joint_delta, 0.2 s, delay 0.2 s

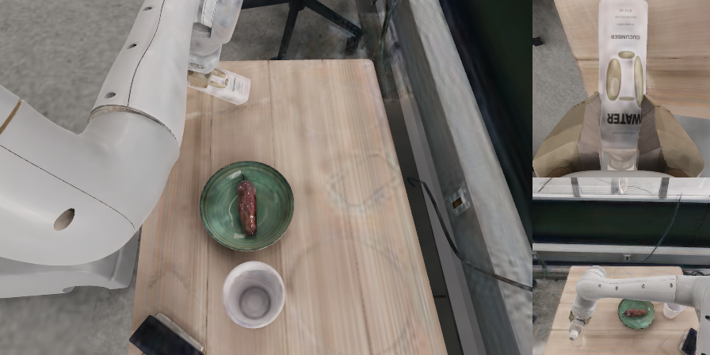R joints -12 49 82 94 -35 66 -97, 415 174 142, -16 38 -91, -19 -92 -35, 61. Camera 501 -382 712, 5 45 -89, 100 -9 1

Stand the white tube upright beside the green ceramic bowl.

R422589463338670587477459
